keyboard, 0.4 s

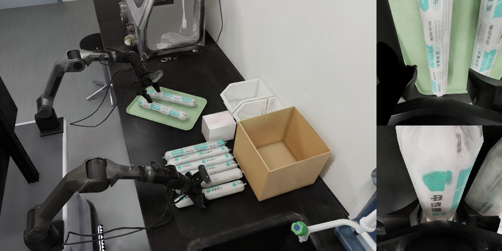R 67 1022 640, 57 80 19, -29 -2 96, 40. L -172 944 1176, 38 91 -17, 45 -2 89, 68. Camera 1039, 0 70 71, 100 0 0

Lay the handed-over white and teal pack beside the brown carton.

R> d7 f3 w2 x13 L> a2 f4 w1 j1 x1
